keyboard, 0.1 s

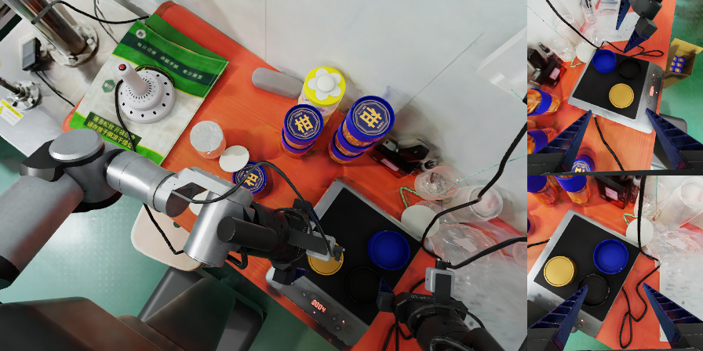R 320 732 -108, 5 88 47, 99 0 -11, 103. L 105 691 -26, 64 74 -19, -28 0 -96, 103. Camera 885, 0 98 18, 100 0 0

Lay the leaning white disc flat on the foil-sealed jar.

L> a8 f3 w9 j1
